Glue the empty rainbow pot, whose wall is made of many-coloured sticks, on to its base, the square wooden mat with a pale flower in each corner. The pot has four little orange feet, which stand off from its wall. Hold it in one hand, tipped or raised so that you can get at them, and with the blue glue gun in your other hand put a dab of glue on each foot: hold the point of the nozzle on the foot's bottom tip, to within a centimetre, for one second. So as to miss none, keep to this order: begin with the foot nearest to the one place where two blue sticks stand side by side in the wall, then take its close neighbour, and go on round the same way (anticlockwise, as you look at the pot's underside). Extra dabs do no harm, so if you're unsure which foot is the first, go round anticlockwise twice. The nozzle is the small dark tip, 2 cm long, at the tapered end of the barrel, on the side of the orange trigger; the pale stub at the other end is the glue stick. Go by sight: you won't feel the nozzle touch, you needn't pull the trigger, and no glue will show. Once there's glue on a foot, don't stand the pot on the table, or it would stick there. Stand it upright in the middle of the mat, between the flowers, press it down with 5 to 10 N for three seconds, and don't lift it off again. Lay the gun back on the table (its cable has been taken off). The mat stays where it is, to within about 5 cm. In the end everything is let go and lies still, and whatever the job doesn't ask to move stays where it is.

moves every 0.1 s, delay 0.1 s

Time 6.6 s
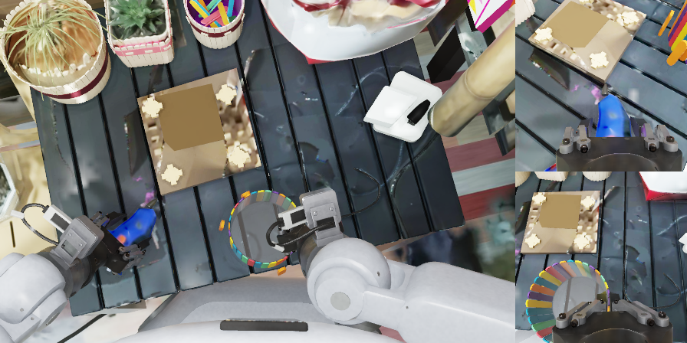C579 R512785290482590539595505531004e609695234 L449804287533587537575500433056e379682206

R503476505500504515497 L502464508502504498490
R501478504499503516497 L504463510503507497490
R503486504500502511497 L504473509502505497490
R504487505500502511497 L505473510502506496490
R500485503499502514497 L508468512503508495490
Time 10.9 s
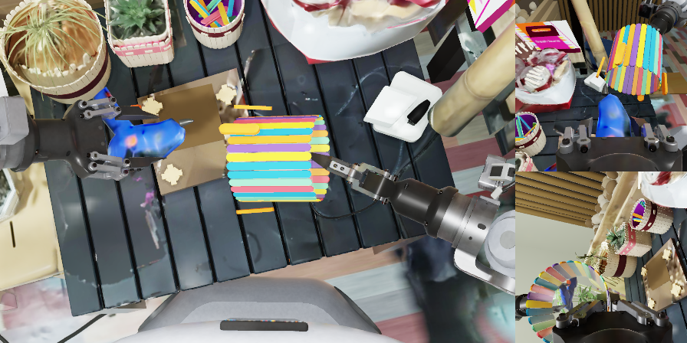C579 R514748305414523546530595509004e628672221 L467737308577562516521500402056e364660224

L510496495
L509497495
L509498495
L510497494
L508498495
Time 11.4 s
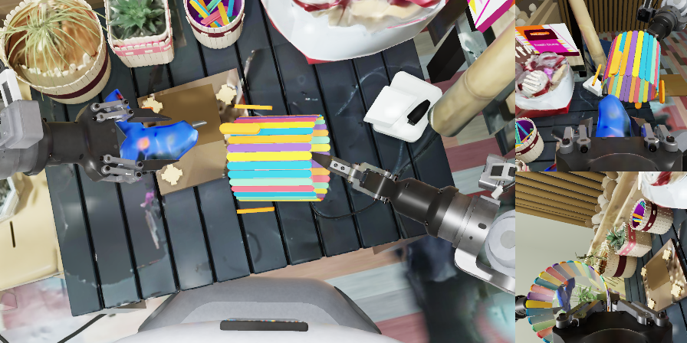C579 R514748305414523546530595509004e628672221 L472735307577562516521500402056e365661224

L505499496
L505500496
L505500496
L506499496
L505499496
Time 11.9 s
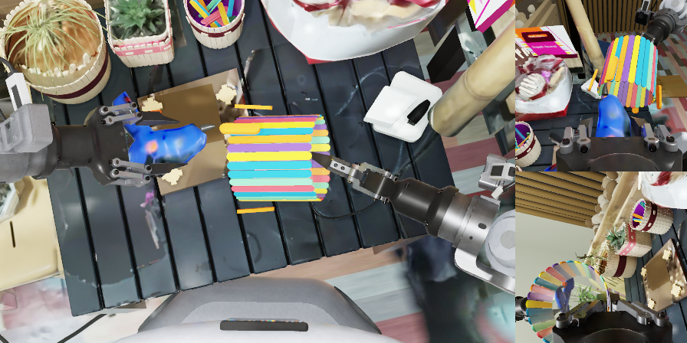C579 R514748305414523546530595509004e628672221 L474734306577562516521500402056e365662224

L503500497
L502501498
L501501499
hold
hold
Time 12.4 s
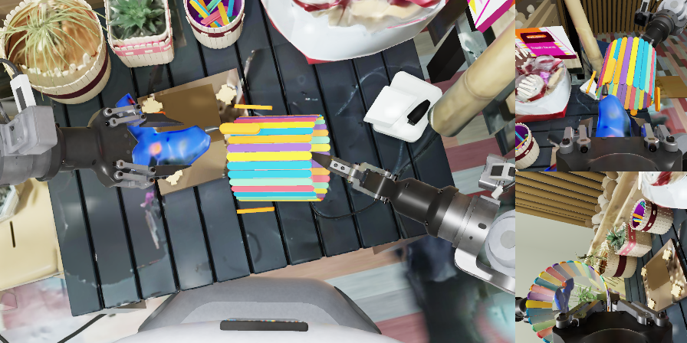C579 R514748305414523546530595509004e628672221 L476733305577562516521500402056e365663224

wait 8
L495506503
L490511507
L493519515
L500521519
L504518517
L504514515
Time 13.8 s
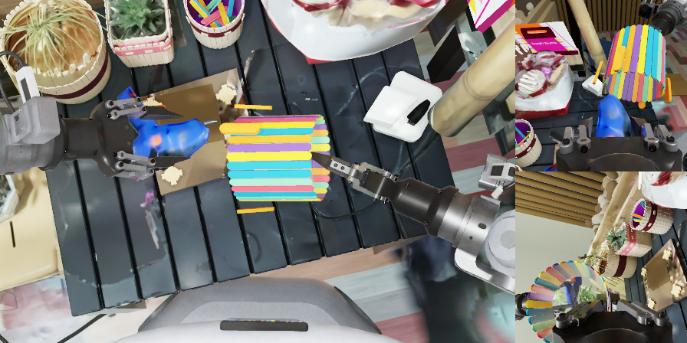C579 R514748305414523546530595509004e628672221 L475739309577562516520500402056e368668226

L504511512
L504509509
L503508507
L502506506
L503504504
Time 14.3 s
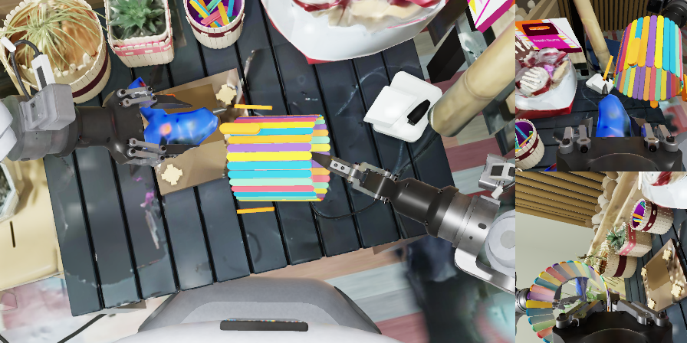C579 R514748305414523546530595509004e628672221 L477744314577561516520500402056e372675229

L503502502
L504500501
L504500502
L506499502
L504500501
